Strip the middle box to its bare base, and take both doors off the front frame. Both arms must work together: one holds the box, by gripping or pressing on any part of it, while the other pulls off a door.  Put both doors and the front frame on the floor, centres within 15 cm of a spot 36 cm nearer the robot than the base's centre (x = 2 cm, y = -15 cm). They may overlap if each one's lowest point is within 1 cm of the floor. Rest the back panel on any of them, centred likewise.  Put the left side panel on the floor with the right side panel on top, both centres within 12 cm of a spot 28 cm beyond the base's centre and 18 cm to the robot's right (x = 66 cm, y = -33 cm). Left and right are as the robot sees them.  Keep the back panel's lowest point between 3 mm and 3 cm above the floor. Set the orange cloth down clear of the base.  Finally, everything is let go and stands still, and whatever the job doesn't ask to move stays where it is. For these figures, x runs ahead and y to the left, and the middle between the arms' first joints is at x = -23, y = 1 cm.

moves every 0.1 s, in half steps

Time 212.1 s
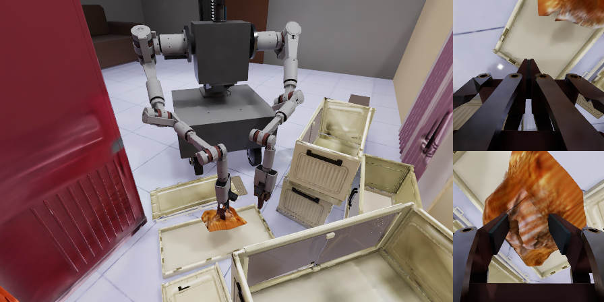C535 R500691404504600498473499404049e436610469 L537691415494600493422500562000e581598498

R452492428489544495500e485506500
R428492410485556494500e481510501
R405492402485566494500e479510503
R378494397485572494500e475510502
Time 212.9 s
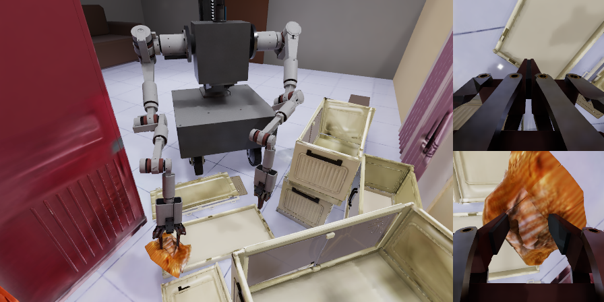C535 R444689364491596473403485481049e426614469 L537691415494600493422500562000e581598498

R313518465488570499500e468512504
R331518482490560499500e472510505
R354518496491550502500e476510504
R390516503493536502500e483508504
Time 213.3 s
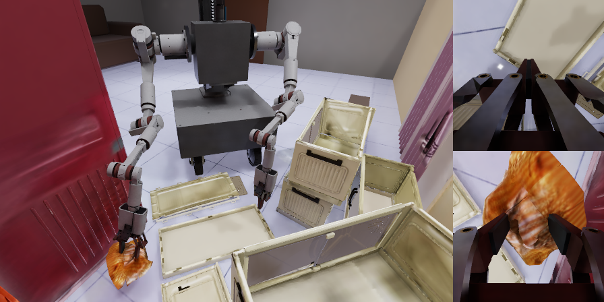C535 R414692360479594472403485521049e421615470 L537691415494600493422500562000e581598498

R437510505498520501500e489504501
R479504503500508500500e496500499
R496502501
hold
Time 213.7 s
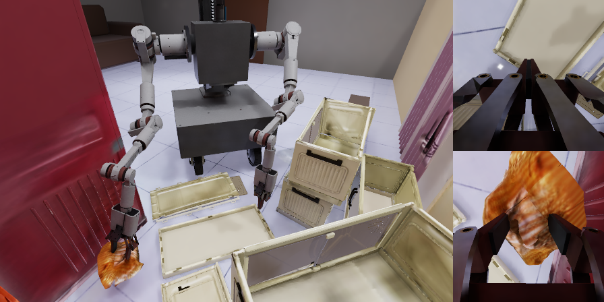C535 R405694360476593473406485530049e419616470 L537691415494600493422500562000e581598498

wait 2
R496512499497500503500e501504504
R490540498491502510500e506514516
R490572499485504517500e512524528
R501586504483500516500e516528535
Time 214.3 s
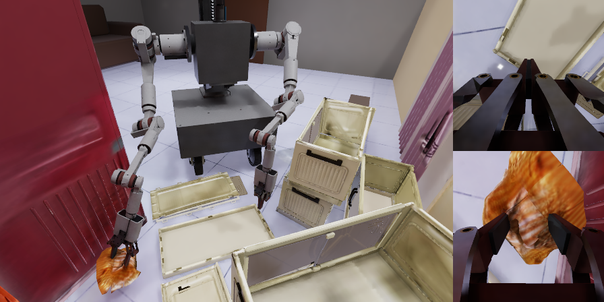C535 R403703358467588465408479533049e421619473 L537691415494600493422500562000e581598498

R511578507484496513500e514528534
R513552507490496508500e510520525
R507522506495498503500e505510514
R503506503
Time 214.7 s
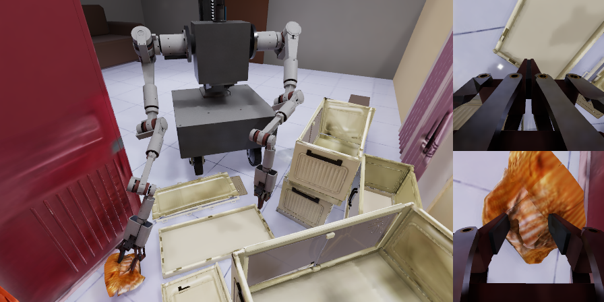C535 R404713361464584459408477533049e422623478 L537691415494600493422500562000e581598498

hold
hold
hold
R500500500500500500530 L500500500500500500540
R500500500500498500530 L500500500500500500540
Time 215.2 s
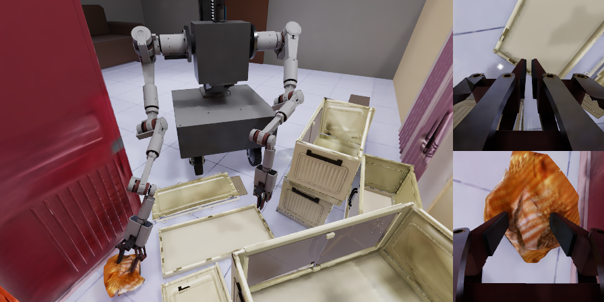C535 R404713360464584459408477533063e422623478 L537691415494600493422500562017e581598498

R500500500500500500522 L500500500500500500540
R500500500500500500506 L500500500500500500540
L500500500500500500537
L500500500500500500525
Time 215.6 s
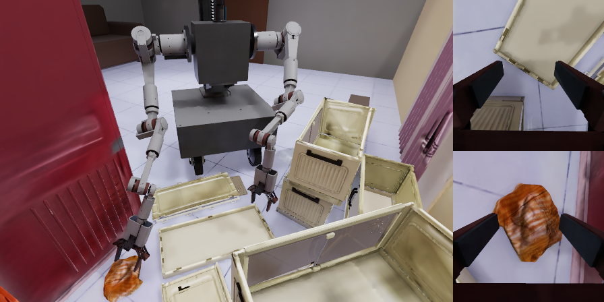C535 R404713360464584458408477533077e422623478 L537691415494600493422500562068e581598498

L500500500500500500510
hold
hold
hold
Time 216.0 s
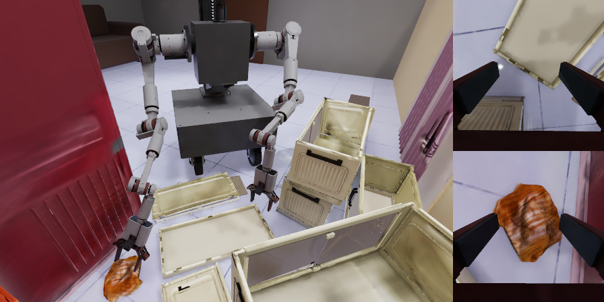C535 R404713360464584458408477533077e423623478 L537691415494600493422500562077e581598498

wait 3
R501488502502500499500
R505478505507500496500
R507474506508500494500
R505472503506500493500
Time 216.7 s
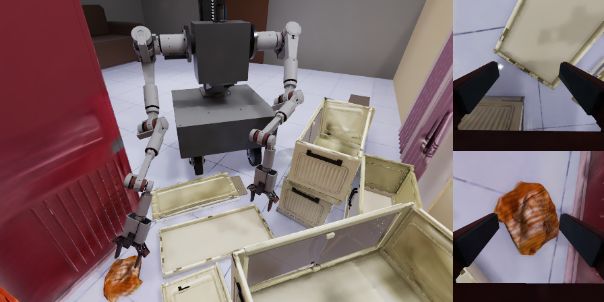C535 R405709362467587462407478531077e423622478 L537691415494600493422500562077e581598498

R505472503503502495500
R505476503505502495500 Le492510506
R507480504505500495500 Le492510506
R504486499 L497502503
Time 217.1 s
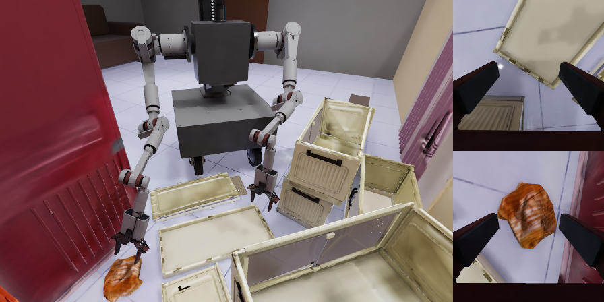C535 R406704362470589465407480531077e424621477 L538691415494600493422500562077e581599499

R504488501502500499500
R503484503503500497500
R503484503503500497500
R503486503
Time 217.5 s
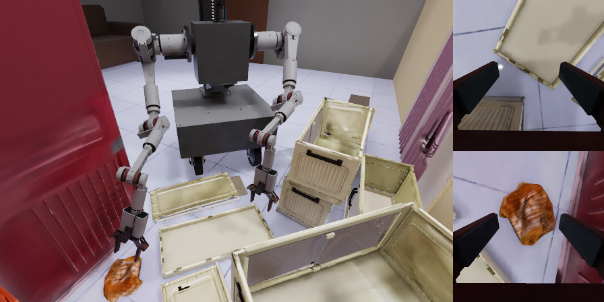C535 R407702363471590467407481530077e425621477 L537691415494600492422500562077e580599499

R504488501503500497500
R502488500
R502488500502500499500
R502490500
